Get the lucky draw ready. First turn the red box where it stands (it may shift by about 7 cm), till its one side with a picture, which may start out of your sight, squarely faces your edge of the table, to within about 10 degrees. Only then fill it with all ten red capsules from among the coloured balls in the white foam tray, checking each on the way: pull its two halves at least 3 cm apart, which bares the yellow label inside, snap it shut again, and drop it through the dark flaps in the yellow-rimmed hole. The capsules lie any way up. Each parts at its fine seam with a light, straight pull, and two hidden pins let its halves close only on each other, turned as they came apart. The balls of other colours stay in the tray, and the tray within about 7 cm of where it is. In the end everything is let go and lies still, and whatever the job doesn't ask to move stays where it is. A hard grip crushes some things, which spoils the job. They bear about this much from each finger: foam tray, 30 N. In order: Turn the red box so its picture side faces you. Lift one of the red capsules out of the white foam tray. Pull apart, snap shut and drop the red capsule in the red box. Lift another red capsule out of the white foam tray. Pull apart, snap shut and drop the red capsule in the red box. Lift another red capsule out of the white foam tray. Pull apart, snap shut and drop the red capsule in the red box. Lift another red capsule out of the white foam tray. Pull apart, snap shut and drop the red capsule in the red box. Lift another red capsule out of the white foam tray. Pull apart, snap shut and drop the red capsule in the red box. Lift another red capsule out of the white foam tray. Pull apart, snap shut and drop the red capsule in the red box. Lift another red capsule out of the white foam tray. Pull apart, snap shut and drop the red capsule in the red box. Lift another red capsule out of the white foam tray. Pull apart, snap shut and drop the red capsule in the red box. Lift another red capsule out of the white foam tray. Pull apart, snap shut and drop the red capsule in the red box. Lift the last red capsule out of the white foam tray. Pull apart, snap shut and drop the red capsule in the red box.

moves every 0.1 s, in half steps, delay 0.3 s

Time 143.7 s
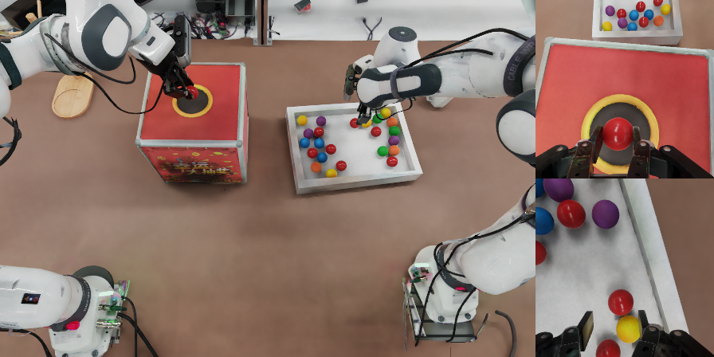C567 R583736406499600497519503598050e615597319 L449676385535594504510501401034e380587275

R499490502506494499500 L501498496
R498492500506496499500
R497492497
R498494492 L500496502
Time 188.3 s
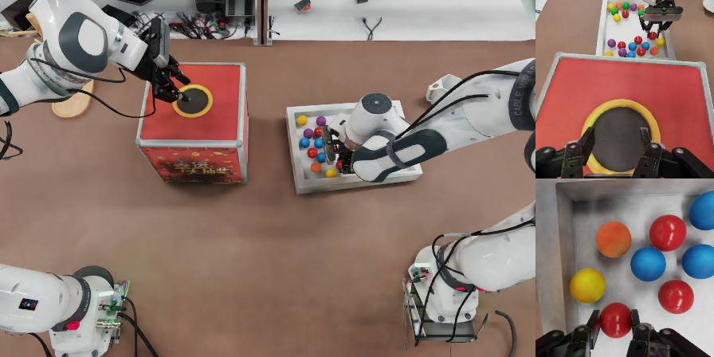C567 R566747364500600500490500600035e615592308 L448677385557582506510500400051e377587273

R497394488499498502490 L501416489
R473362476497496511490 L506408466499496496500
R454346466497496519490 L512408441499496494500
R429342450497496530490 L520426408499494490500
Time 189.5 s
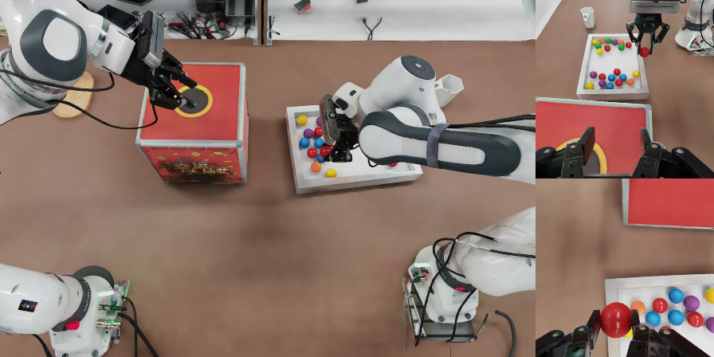C567 R541698350468595498492499600035e633585270 L459655363568573503507498400051e373585251

R387348446493494545490 L520482402506492484500
R385350447493494545490 L518484409506492484500
R384348449493494545490 L519484411506492484500
R387352452495496545490 L521486414504492484500
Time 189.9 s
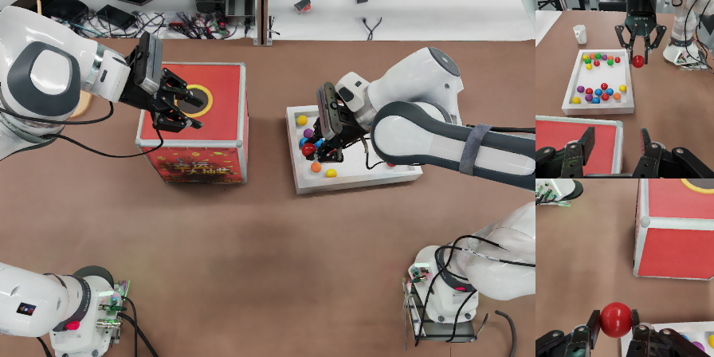C567 R525676341446584497492499600035e641587262 L465651348574567504507498400051e370587238

R388356458497498544490 L522488416504492484500
R406382470497498538490 L540508432505492486500
R421408481500498531490 L557526446503490489500
R448446497501500520490 L585558470504492493500
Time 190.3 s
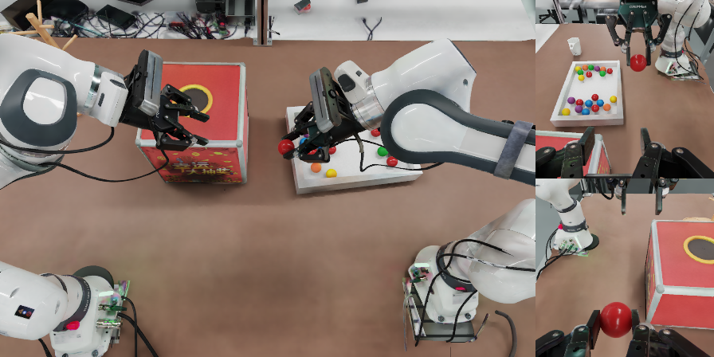C567 R508653330429570493491501600035e645588260 L470648336578562504506498400051e366590229

R465472509501500512490 L606582487503492495500
R475490517501500506490 L621598504501494498500
R480496518 L628608517
R480498519 L611588523
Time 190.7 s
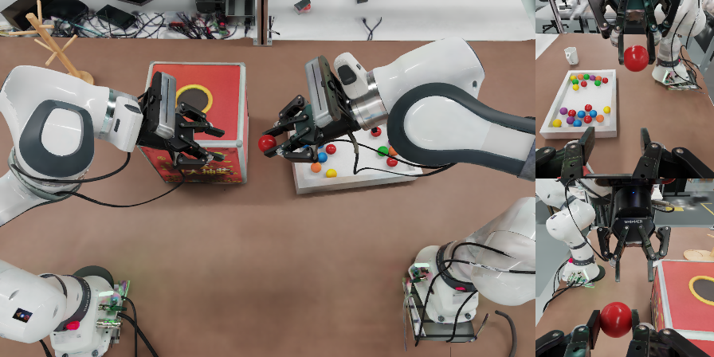C567 R499639325420559491490501599035e647588261 L480650328581558506508500400051e366591227

R480498519 L591568526
R480498519 L555538523
R480500518 L529518515500494498500
R484504517 L510504508501494498500
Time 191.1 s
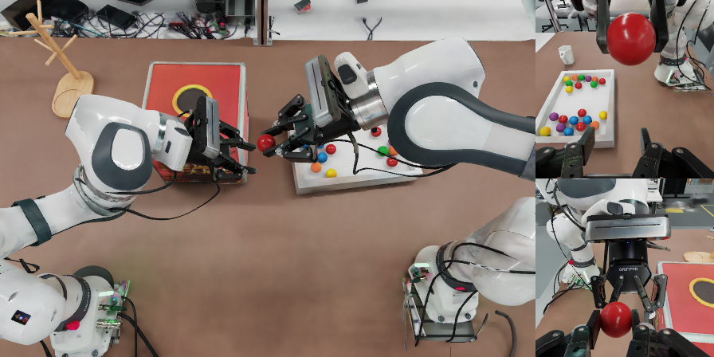C567 R499638325419558492490501599035e647588261 L496664328581558507508501400051e373587239

R487506514 L500498502501494498500
R492504508 L496498499501492498500
R497500505 L496500499502492500500
L495500497502494500500
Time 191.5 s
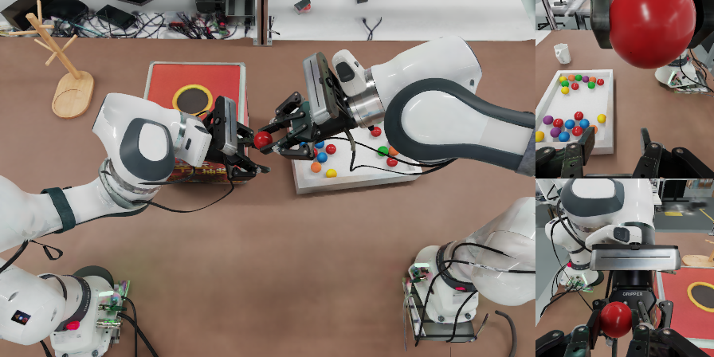C567 R497638326418557492490500599035e646587262 L502668330581558505507499400051e378585248

R504496499 L495502495
R505498497 L493504496
R505500497 L491504498
R505500495 L491500498
